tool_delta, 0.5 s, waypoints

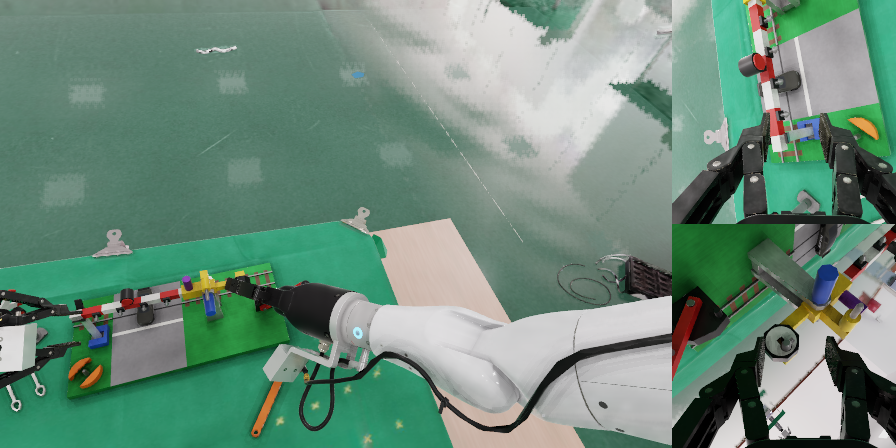R -100 612 346, -70 54 47, -68 -70 -21, 50. L -336 590 252, 36 78 51, 8 52 -85, 40. Camera 742, 7 77 63, 100 -9 0

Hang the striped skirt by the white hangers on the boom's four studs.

R498499470500500501501 L390557490459445555499
